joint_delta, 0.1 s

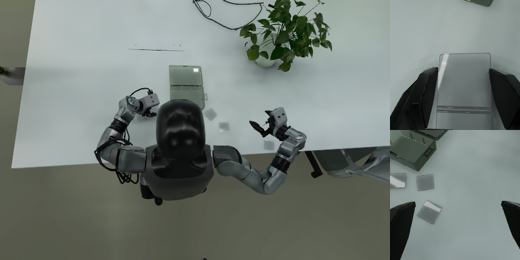R joints 22 -52 -62 -10 29 35 82, 177 -339 195, 69 43 -59, 51 -86 -3, 82. L joints -32 40 -23 -4 2 38 -60, 272 90 11, 18 -59 -79, -95 -30 1, 50. Camera -70 53 926, 25 -16 -95, -4 -99 16

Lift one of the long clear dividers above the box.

R500500500500500500500496 L498503502495499503498458
